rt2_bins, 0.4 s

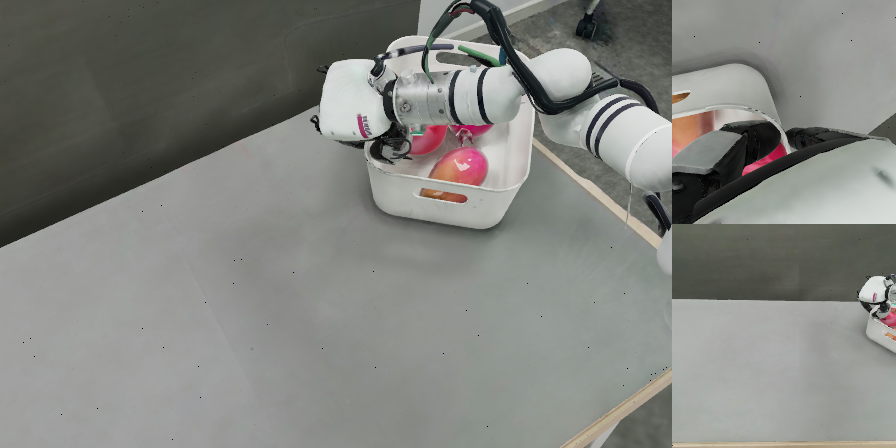R 559 -214 77, 20 -24 -95, 91 41 8, 3, tips 6 54 155, 2 81 158, -3 67 86, -21 69 81, -40 70 71. Camera 101 266 752, 46 -42 -78, -68 -73 -1

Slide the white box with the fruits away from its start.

0 124 158 128 131 130 139 255 128 128 128 128 128 128 128 128 128 128 128 128 128 128 128
